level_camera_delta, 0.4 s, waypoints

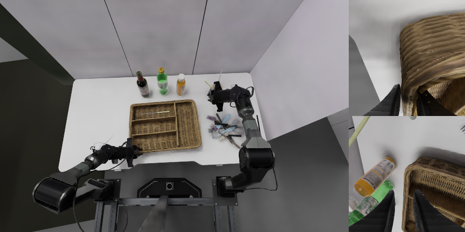R 192 808 403, -35 86 38, 13 45 -89, 19. L -182 944 142, 52 84 16, -9 -13 99, 17. Camera 1012, 1 94 35, 100 -1 0

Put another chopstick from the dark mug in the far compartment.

R560506514510479500501 L500500500500500500491
